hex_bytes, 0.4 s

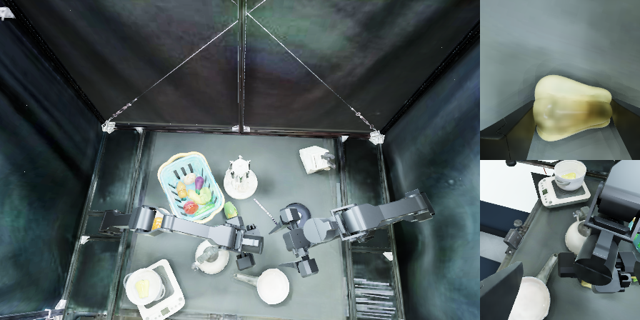R 108 910 102, -74 64 -21, -27 -1 96, 86. L 18 1202 151, 27 96 8, 28 0 -96, 54. Camera 1218, 0 92 38, 100 0 0

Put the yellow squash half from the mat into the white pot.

80080080080080080000081A8125B57FF80080ED7D
